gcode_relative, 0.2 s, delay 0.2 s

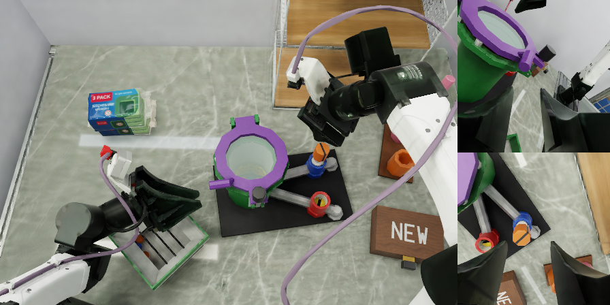R 390 -153 204, 30 46 -84, 91 -41 10, 52. L 231 96 193, 45 -89 13, -71 -27 65, 31. Camera 6 -4 869, 43 5 -90, 5 -100 -3

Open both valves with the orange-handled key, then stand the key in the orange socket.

T1 G91 G1 X-3.1 Y-2.1 Z-10.1 A-0.4 B1.1 C-0.2 S52.4
T2 G91 G1 X0.0 Y0.0 Z0.0 A0.0 B0.0 C0.0 S31.6
